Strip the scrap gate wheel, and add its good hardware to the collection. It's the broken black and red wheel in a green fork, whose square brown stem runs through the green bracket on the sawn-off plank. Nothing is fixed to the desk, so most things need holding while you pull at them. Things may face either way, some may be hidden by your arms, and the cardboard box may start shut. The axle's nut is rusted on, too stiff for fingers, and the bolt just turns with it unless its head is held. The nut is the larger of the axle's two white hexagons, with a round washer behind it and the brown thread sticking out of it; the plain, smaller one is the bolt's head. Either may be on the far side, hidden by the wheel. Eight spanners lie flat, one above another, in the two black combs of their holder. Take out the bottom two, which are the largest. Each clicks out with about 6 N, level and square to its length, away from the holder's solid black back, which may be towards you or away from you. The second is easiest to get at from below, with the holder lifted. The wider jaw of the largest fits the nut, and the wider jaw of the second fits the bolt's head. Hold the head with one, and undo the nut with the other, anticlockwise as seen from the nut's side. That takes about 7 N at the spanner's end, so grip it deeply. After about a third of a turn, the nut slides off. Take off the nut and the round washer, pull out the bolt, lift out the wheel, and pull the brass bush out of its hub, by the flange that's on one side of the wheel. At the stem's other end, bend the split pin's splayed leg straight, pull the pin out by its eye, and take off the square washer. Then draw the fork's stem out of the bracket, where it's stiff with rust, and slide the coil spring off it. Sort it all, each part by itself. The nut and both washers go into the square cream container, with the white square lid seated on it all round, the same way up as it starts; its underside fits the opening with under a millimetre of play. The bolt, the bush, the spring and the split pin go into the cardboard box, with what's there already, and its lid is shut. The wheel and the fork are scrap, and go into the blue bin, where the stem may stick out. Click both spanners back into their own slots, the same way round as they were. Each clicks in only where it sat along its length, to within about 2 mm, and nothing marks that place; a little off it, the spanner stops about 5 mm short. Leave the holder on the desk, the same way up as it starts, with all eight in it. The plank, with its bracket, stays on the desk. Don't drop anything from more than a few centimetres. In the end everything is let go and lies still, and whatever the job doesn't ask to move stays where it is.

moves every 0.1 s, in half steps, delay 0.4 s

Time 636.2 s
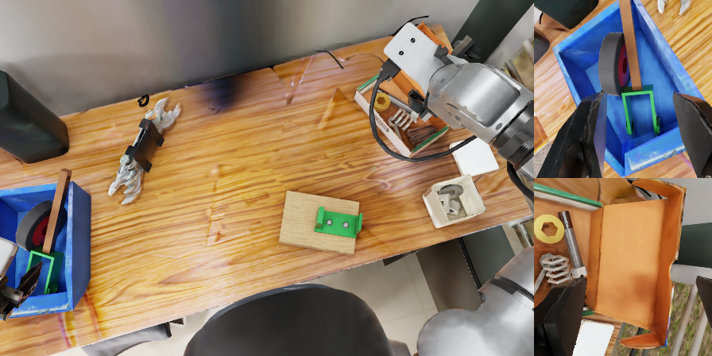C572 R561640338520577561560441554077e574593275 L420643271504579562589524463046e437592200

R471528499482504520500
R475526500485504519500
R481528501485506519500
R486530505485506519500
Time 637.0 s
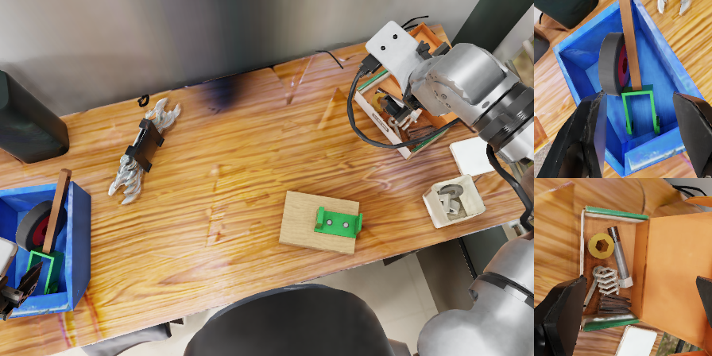C572 R552645336508588547571462559077e570594279 L420643271504579562589524463046e437592200

R495522505491504510500
R493526504489504511500
R495526503489504511500
R497522503489504510500
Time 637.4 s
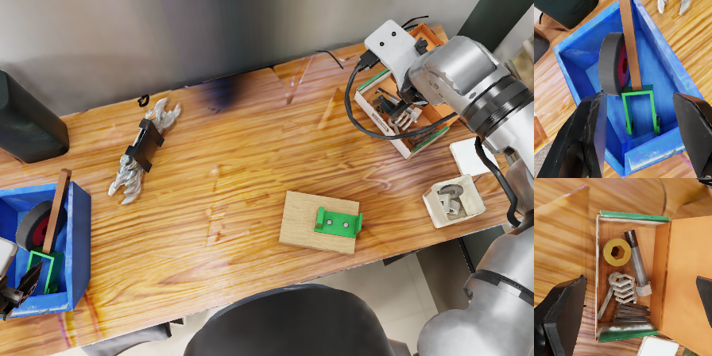C572 R550650337501592540576474560077e568596281 L420643271504579562589524463046e437592200

R497520503492502508500
R500518500492502506500
R499514502494502507500
R498518499492502506500
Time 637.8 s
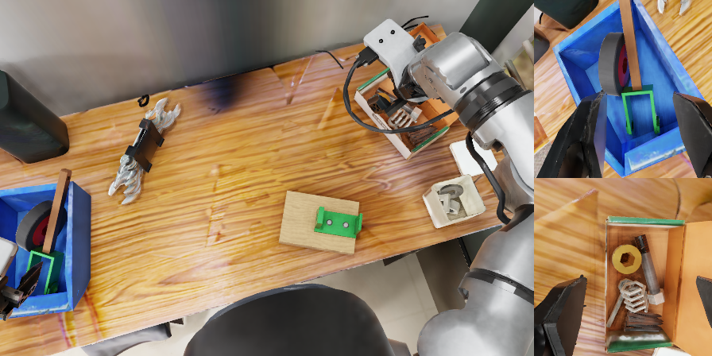C572 R549653338495594535578483560077e565597283 L420643271504579562589524463046e437592200

R499518502493502504500
R501516502495502505500
R502514501495502505500
R500514500495502505500
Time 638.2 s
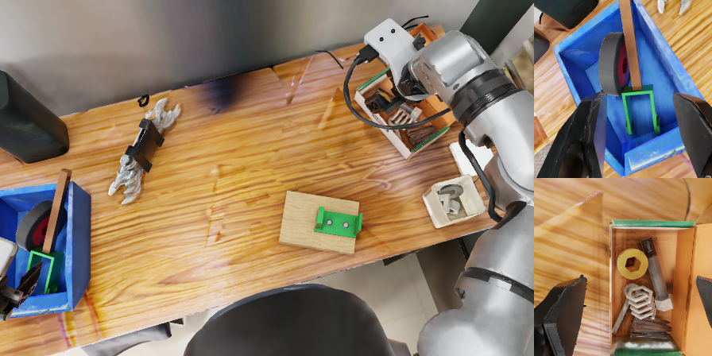C572 R548655339490595531580489559077e563599284 L420643271504579562589524463046e437592200

R500518500493502504500
R500518500493502504500
R502516501493502502500
R504514501495502503500
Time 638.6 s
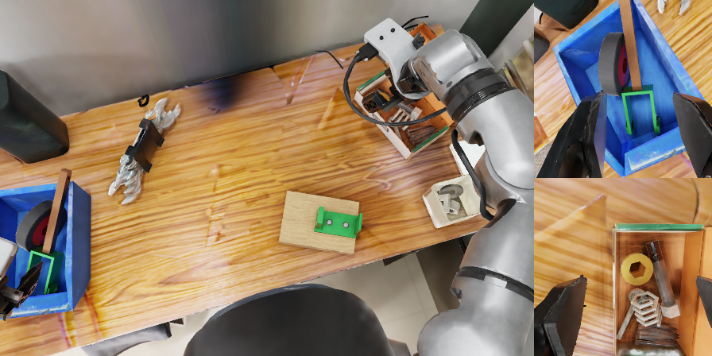C572 R547657339487595528581494559077e561600285 L420643271504579562589524463046e437592200

R504514501495502503500
R504514501495500505500
R504512499
R508508500
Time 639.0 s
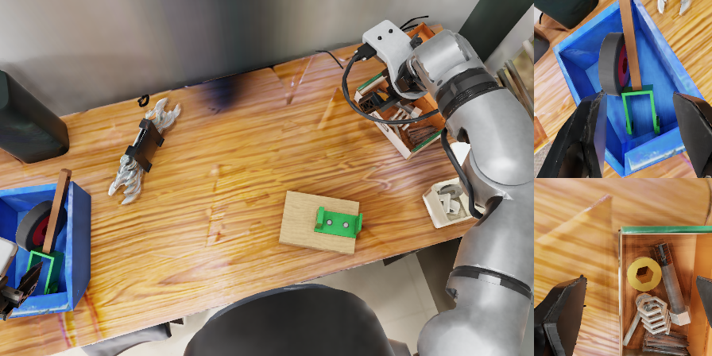C572 R546659340484595525581499558077e558601286 L420643271504579562589524463046e437592200

R509506498
R507506498
R505504497
R505504497
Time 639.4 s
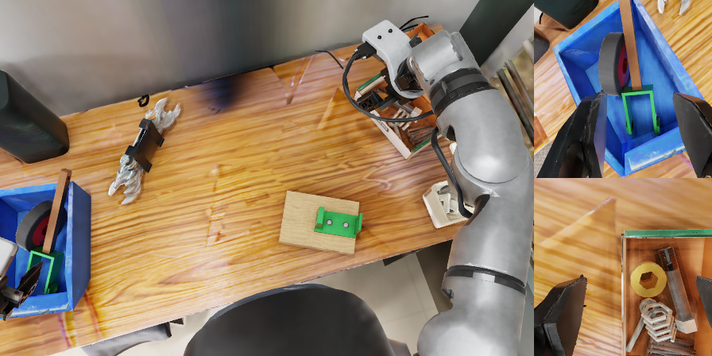C572 R546660340480595523582503558077e556603287 L420643271504579562589524463046e437592200

R505506497
R505504497
R505504497
R505506497
R505504497
R505504497
R505506497
R505506497
R505504497
R505504497
R505504497
R507504498
R507504498
R507506498
R507506498
R507504498
R507504498
R507504498
R507504498
R507508498
R506512500
R506514500
R504516499
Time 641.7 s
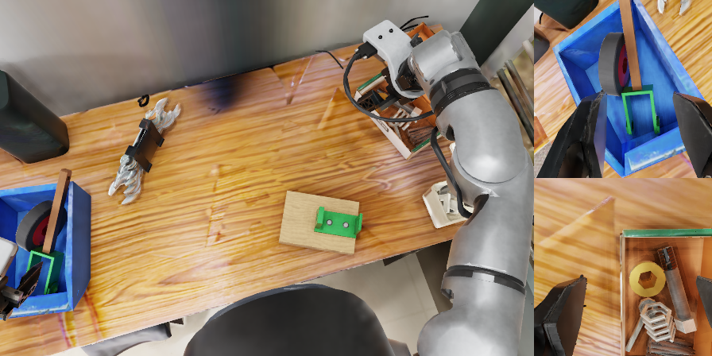C572 R546660340480595523581503558077e556603287 L420643271504579562589524463046e437592200

R506514500
R504516501
R506514502
R506512500
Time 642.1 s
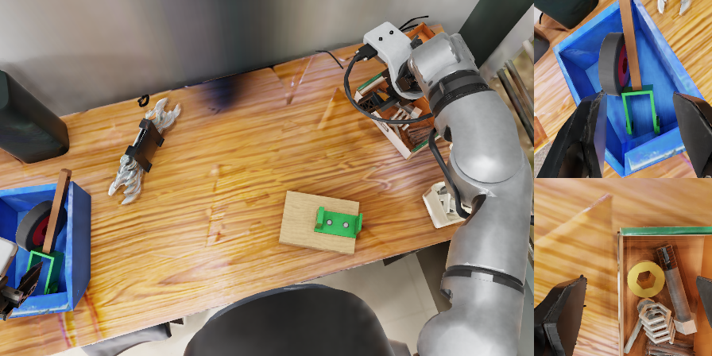C572 R546662340481595523582503558077e555604287 L420643271504579562589524463046e437592200

R508512500
R506514500
R508514500
R508514500
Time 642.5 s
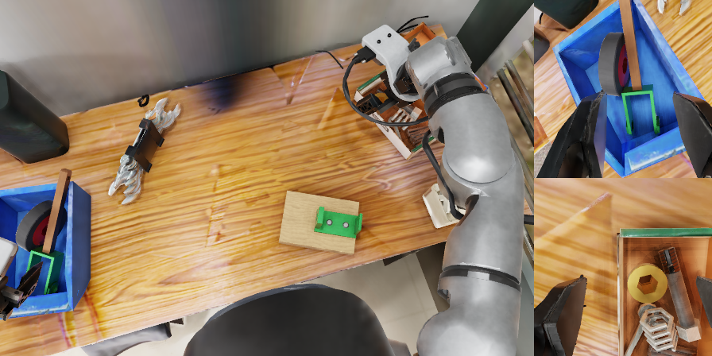C572 R546664341480595523581503558077e554605287 L420643271504579562589524463046e437592200

R506514500
R506516500
R508510500
R506510500
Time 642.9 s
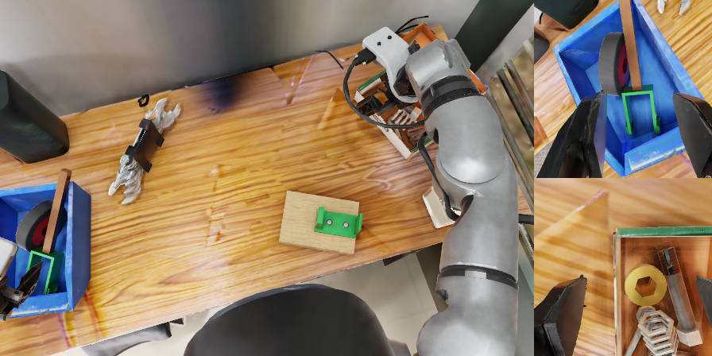C572 R547665341480595523582503558077e553606287 L420643271504579562589524463046e437592200

R509512498
R507514498
R506514500
R506512500
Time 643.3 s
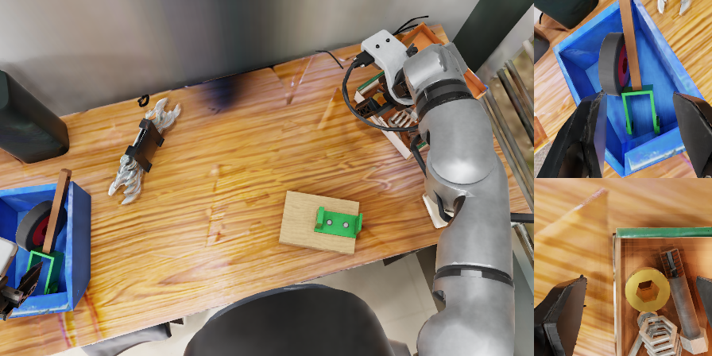C572 R546667341480595523582503558077e551608287 L420643271504579562589524463046e437592200

R508514500
R511514499
R508512500
R507506498
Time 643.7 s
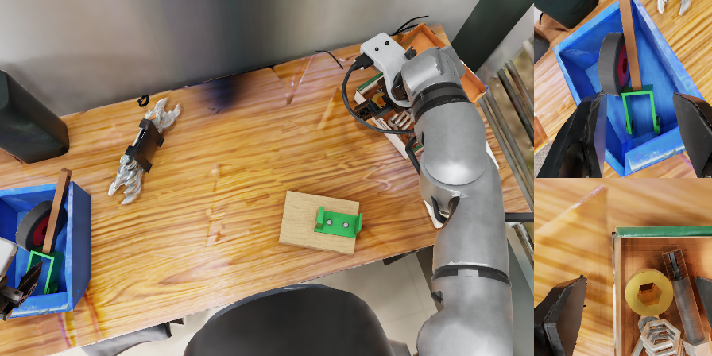C572 R546669341480595523581504558077e550609287 L420643271504579562589524463046e437592200

R503504495500498494500
R500504492500498494500
R496502491
R491502487e532488496
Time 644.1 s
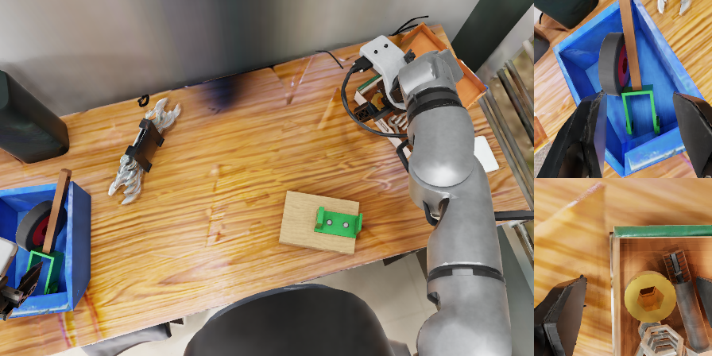C572 R546670341480595523582504558077e548611287 L420643271504579562589524463046e437592200

R477508486
R489504489
R492504490
R491506487
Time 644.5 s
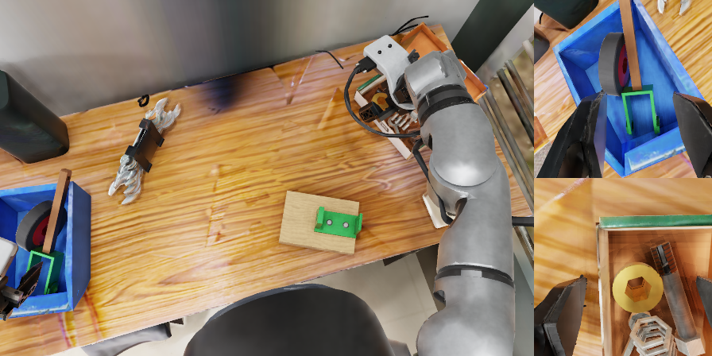C572 R548670340483596524582500558077e553609287 L420643271504579562589524463046e437592200

R489506487
R489506487
R492506490
R494506490
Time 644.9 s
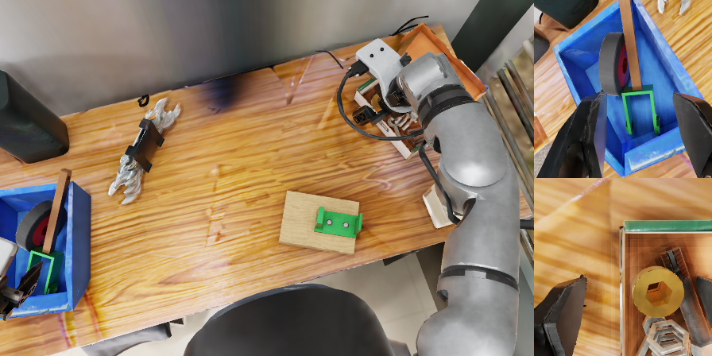C572 R546670340483596524581499558077e555608286 L420643271504579562589524463046e437592200

R494506490
R494506490
R496506493
R496506493
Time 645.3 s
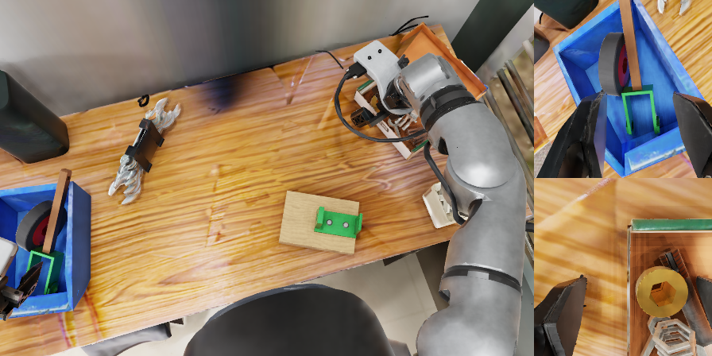C572 R545670339484596524581499558077e556608286 L420643271504579562589524463046e437592200

R496506493
R496506493
R496506493
R496506493
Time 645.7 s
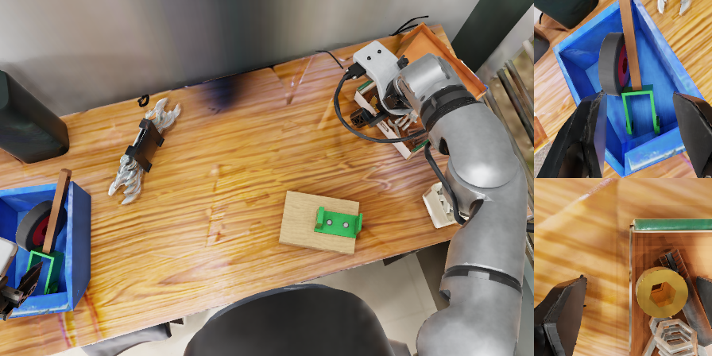C572 R545670339484596524581499558077e556608286 L420643271504579562589524463046e437592200

R496506493
R496506493
R496506493
R496506493
R496506493
R502494499
R510482503
R513456499
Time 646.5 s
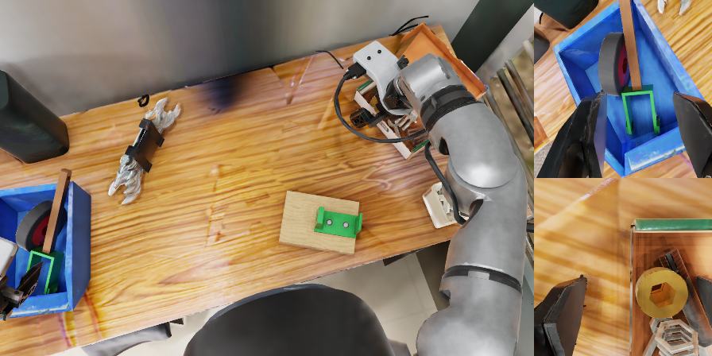C572 R545670339483596524581500558077e556608286 L420643271504579562589524463046e437592200

R518432501
R524444496502496492479
R519472493500492492479
R519492491501492490488
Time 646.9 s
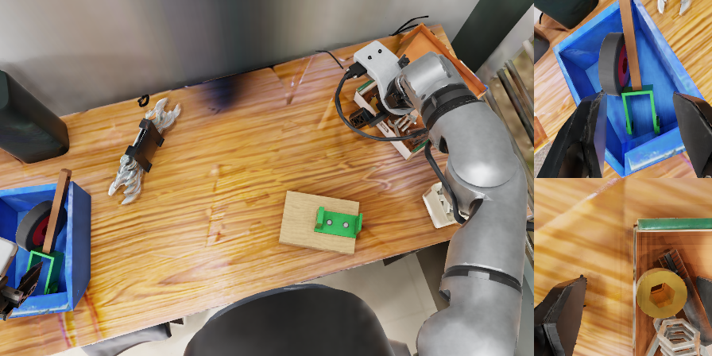C572 R544669338481596522581503558077e557607286 L420643271504579562589524463046e437592200

R519490497505494491500
R521490499505494491477
R519494499505494491477
R519496497505494491487
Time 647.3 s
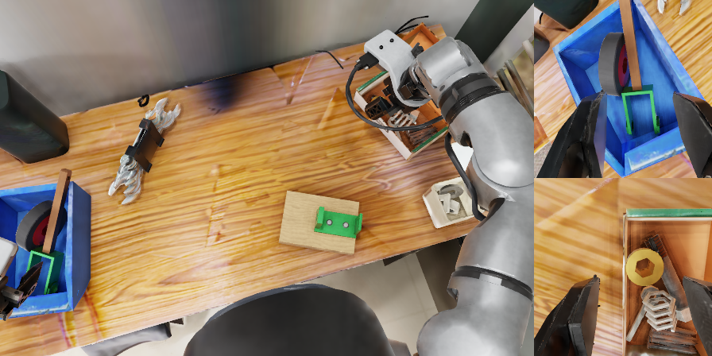C572 R547662336483596520580502560058e560602285 L420643271504579562589524463046e437592200

R519496499504494493500
R519496499504494493500
R518496501504494493500
R514496502504496493500
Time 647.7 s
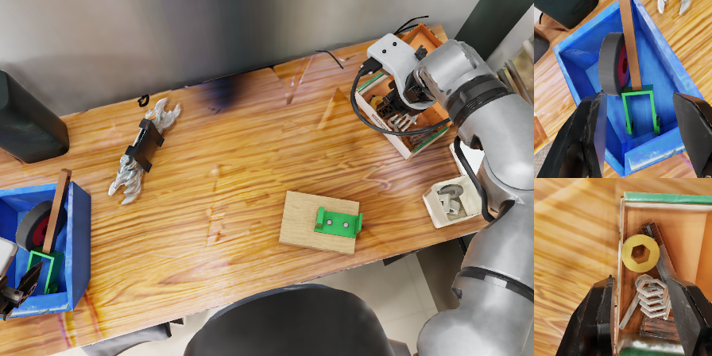C572 R550661335485597520577499563036e563601284 L420643271504579562589524463046e437592200

R514498502504496493500
R516498500504498493500
R518496501504496493500
R518496501504496493500
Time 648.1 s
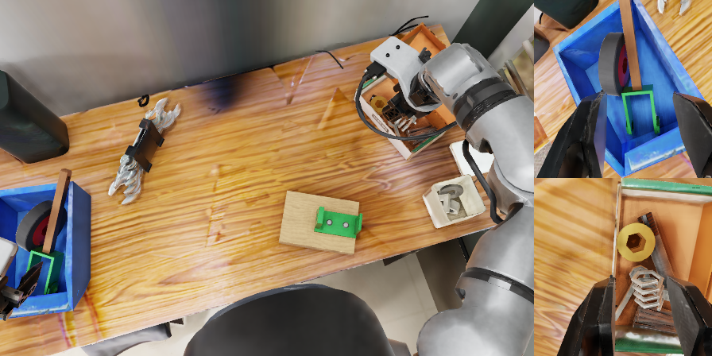C572 R552661334488597520575496566035e564600283 L420643271504579562589524463046e437592200

R518496501504496493500
R516496500504496493500
R516496500504496493500
R516496500503496495500
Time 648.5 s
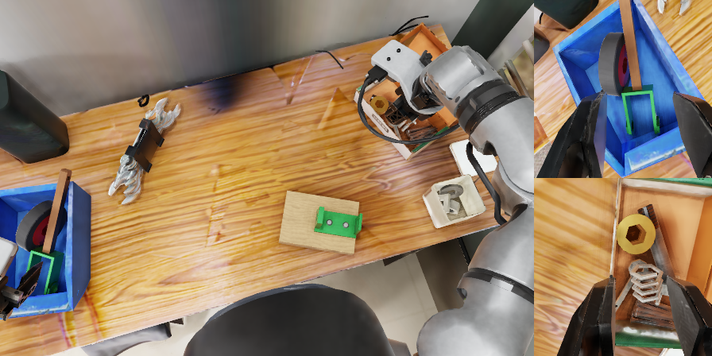C572 R553661333490597520574494568035e566599283 L420643271504579562589524463046e437592200

R514496504503498495500
R511498505
R509498506
R504496507
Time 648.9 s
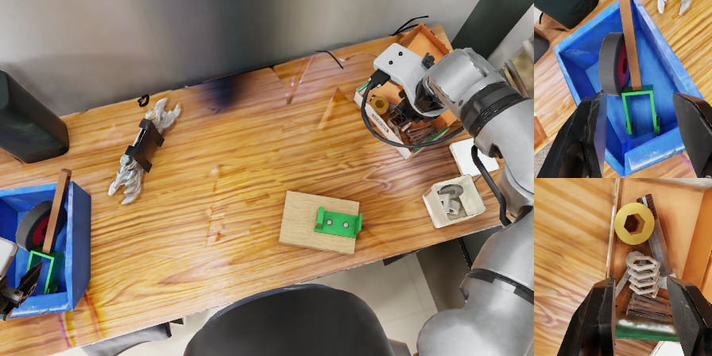C572 R554661332491598519572493569035e567599282 L420643271504579562589524463046e437592200

R504496507
R504496507
R506496508
R506496508
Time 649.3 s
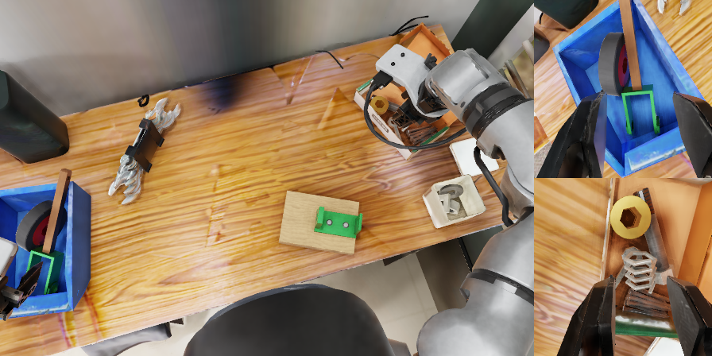C572 R555661331493598519571491570035e567599282 L420643271504579562589524463046e437592200

R506496508
R504496507
R504496507
R503496505
R503496505
R503496505
R503496505
R503496505
R503496505
R503496505
R503496505
R501496504
R501498504
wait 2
R499502502
R499506502499498502500
R499510504
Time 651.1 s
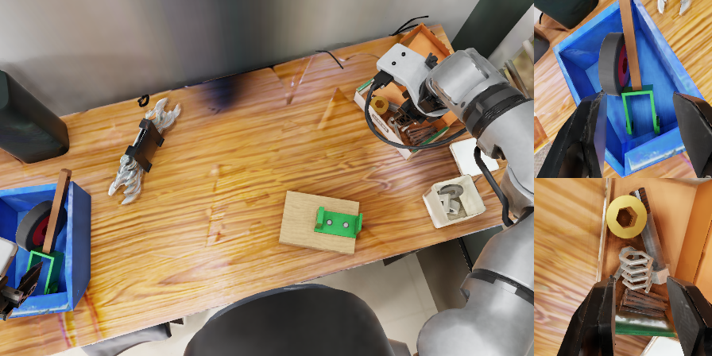C572 R556661332493598520571490570035e567599282 L420643271504579562589524463046e437592200

R499512504
R499514502499498502500
R502512501
R502512501
R500512500
R500514500
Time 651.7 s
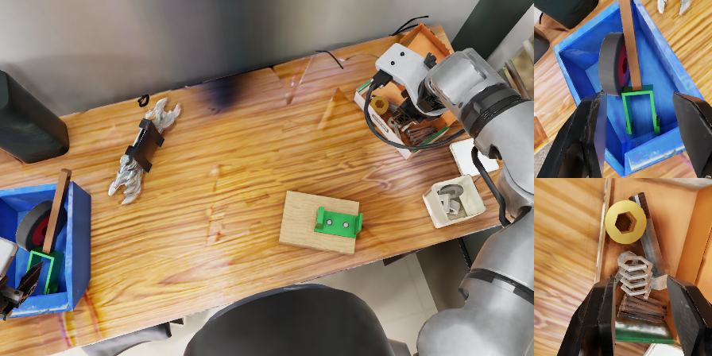C572 R556662333492597521570491571035e567600282 L420643271504579562589524463046e437592200

R501514498
R501514498
R502512499
R500512500
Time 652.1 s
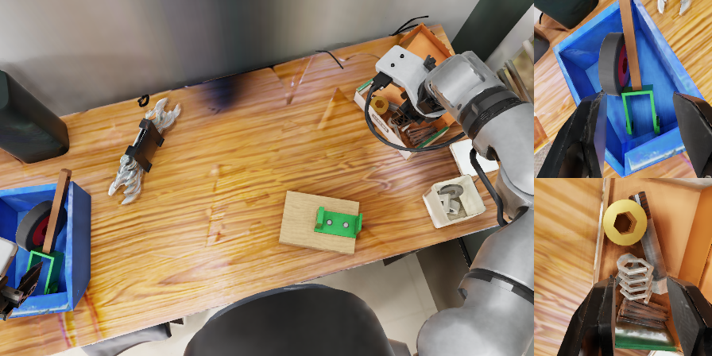C572 R556664333491597521570491571035e566601282 L420643271504579562589524463046e437592200

R500512500
R500512500
R500512500
R500510500
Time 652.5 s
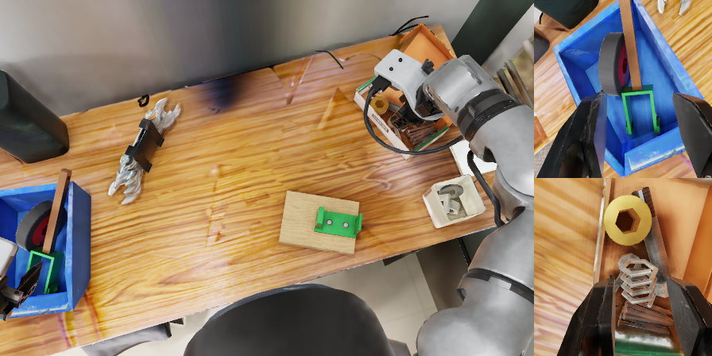C572 R556666333491598520570491571035e566602282 L420643271504579562589524463046e437592200

R500508500
hold
hold
hold
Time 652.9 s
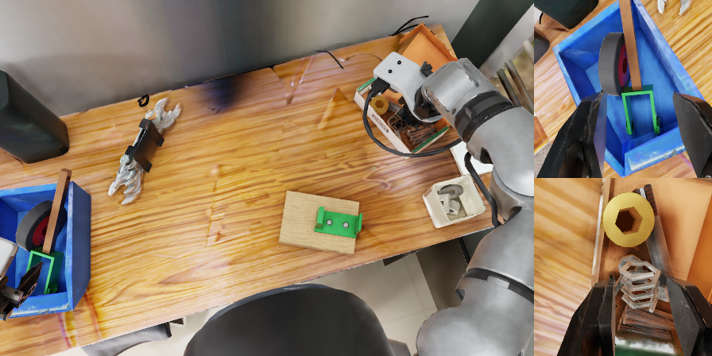C572 R556668333491598520570491571035e566603282 L420643271504579562589524463046e437592200

hold
R500502500498498499495
R498500499498498499495
R501500498498498499492
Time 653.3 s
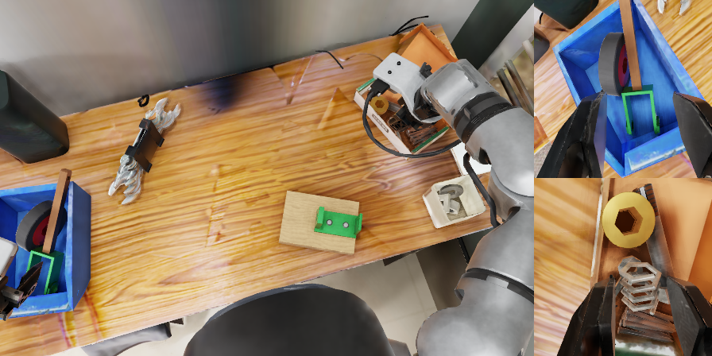C572 R556668333491597520570491571035e566603283 L420643271504579562589524463046e437592200

R502498501500500500492
R502498501500500500492
R502498501500500500495
R502498501500500500495
R502498501500500500506
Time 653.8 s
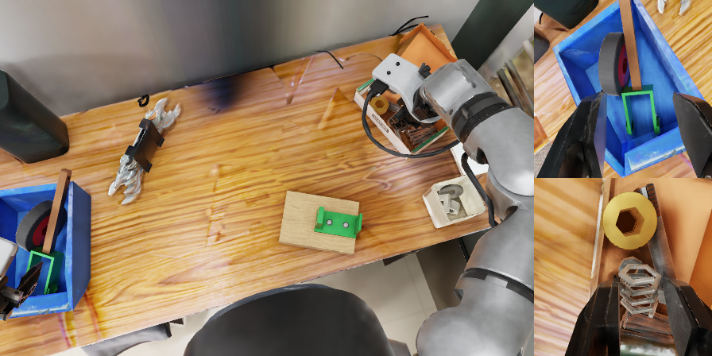C572 R556669333491598520569492571029e565604283 L420643271504579562589524463046e437592200

hold
hold
hold
R500486500
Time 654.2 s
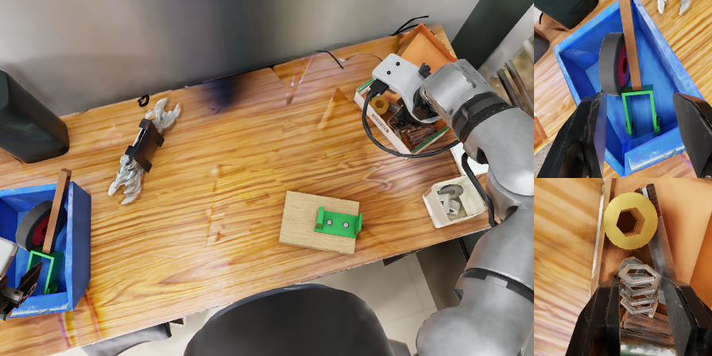C572 R556669333491598520569492571029e565604283 L420643271504579562589524463046e437592200

R500474500
R498464499
R497466497
R494476509503500495500
R493486519508500492500
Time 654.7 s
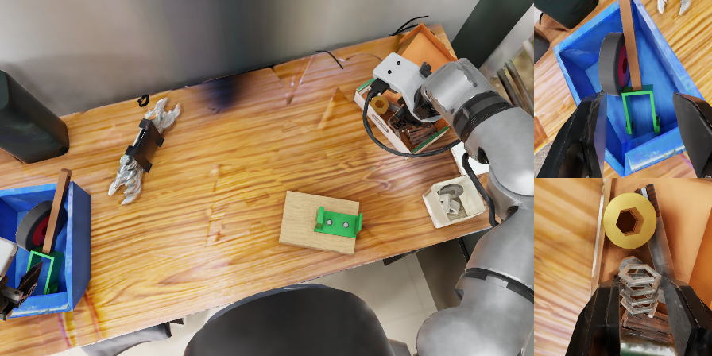C572 R556667333491598520570492571029e565603283 L420643271504579562589524463046e437592200

R493494519508500492500
R494496521510500492500
R493496525510500492500
R488496528510498494500
